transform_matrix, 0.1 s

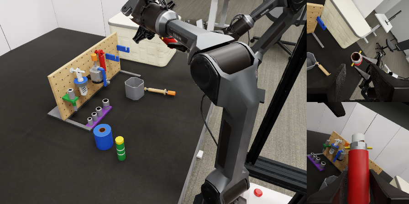R 303 -183 261, 91 41 -3, 36 -77 53, 38. L 320 -77 351, 20 -86 -47, -58 -49 65, 44. Camera 50 620 639, 29 -71 -64, -93 -38 1
right matrix: -0.191 0.362 0.912 0.303 0.493 -0.768 0.408 -0.183 0.849 0.527 -0.032 0.261; gripper: 0.038
left matrix: 0.786 -0.585 0.200 0.320 -0.148 -0.492 -0.858 -0.077 0.600 0.645 -0.473 0.351; gripper: 0.044

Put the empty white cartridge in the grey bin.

right gripper: 0.000
left matrix: 0.799 -0.574 0.180 0.320 -0.160 -0.491 -0.857 -0.076 0.580 0.656 -0.484 0.347
